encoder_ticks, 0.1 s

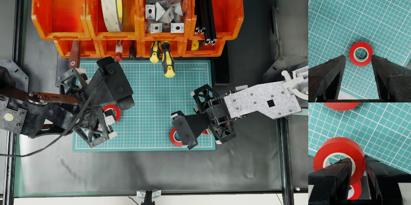R joints 16 1 36 1 48 -10, -93 -163 67, -4 7 -100, 90 43 0, 15. L joints -20 -2 16 20 66 -53, -72 93 201, 21 -28 -93, -89 -44 -7, 30. Camera -146 -6 678, 16 -2 -99, -2 -100 2
2230,2064,2456,2061,2593,1935,15,1819,2021,2228,2275,2803,1447,30

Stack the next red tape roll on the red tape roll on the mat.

2245,2196,2284,2069,2639,1860,0,1804,2082,2177,2387,2909,1233,32
